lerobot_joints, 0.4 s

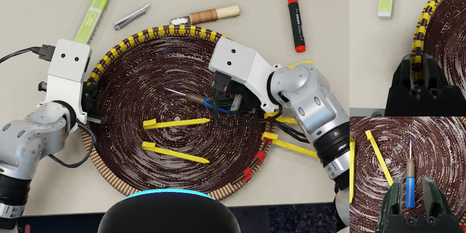R joints -52 -40 38 19 24 30 53, 351 -57 55, 22 71 -67, 95 -31 -2, 25. L joints -33 39 -11 -6 -58 64 18, 366 151 46, 71 -19 -68, -25 -97 0, 14. Camera -2 0 864, 36 1 -93, 1 -100 -1
{"right_j1.pos": -52.5, "right_j2.pos": -39.9, "right_j3.pos": 38.0, "right_j4.pos": 18.7, "right_j5.pos": 24.5, "right_j6.pos": 29.9, "right_j7.pos": 52.9, "right_grip.pos": 30, "left_j1.pos": -32.9, "left_j2.pos": 39.4, "left_j3.pos": -10.7, "left_j4.pos": -6.4, "left_j5.pos": -58.1, "left_j6.pos": 63.5, "left_j7.pos": 17.9, "left_grip.pos": 17}

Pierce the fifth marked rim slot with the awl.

{"right_j1.pos": -52.2, "right_j2.pos": -31.5, "right_j3.pos": 40.8, "right_j4.pos": 30.2, "right_j5.pos": 20.9, "right_j6.pos": 22.6, "right_j7.pos": 49.6, "right_grip.pos": 31, "left_j1.pos": -32.9, "left_j2.pos": 39.4, "left_j3.pos": -10.7, "left_j4.pos": -6.4, "left_j5.pos": -58.1, "left_j6.pos": 63.5, "left_j7.pos": 17.9, "left_grip.pos": 0}
